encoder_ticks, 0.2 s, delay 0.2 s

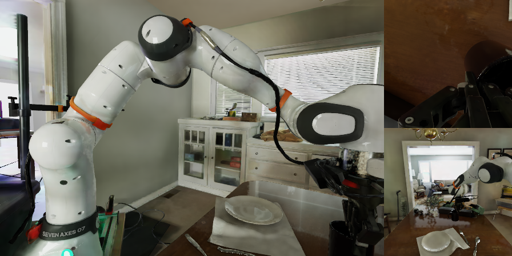R joints 5 34 -32 -97 21 126 1, 623 -259 123, 0 -1 -100, 60 80 -1, 7. Camera 173 -535 410, 26 96 -8, 97 -26 2
2104,2436,1683,944,2292,3487,2058,7

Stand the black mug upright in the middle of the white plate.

2106,2425,1680,943,2287,3478,2060,0
